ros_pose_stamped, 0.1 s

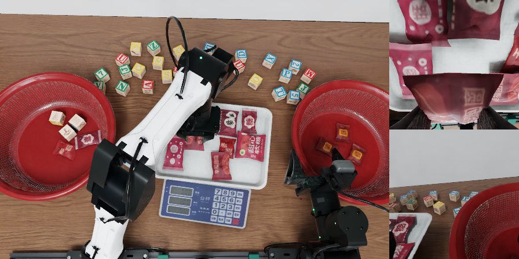R 240 -237 186, 100 6 -7, 5 -100 -9, 100. L 288 38 159, -21 0 -98, -8 -100 1, 38. Camera 27 70 913, 35 -4 -94, -1 -100 4
right_pose: {position: {x: 0.2403, y: -0.2372, z: 0.1859}, orientation: {x: -0.732, y: 0.011, z: -0.679, w: 0.048}}
right_gripper: {position: 0.1003}
left_pose: {position: {x: 0.2876, y: 0.0376, z: 0.1586}, orientation: {x: 0.994, y: -0.041, z: -0.106, w: 0.003}}
left_gripper: {position: 0.0378}

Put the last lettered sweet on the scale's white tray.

right_pose: {position: {x: 0.2403, y: -0.2372, z: 0.1861}, orientation: {x: -0.732, y: 0.012, z: -0.680, w: 0.049}}
right_gripper: {position: 0.1004}
left_pose: {position: {x: 0.2842, y: 0.0229, z: 0.1135}, orientation: {x: 0.988, y: -0.050, z: -0.146, w: -0.001}}
left_gripper: {position: 0.0351}
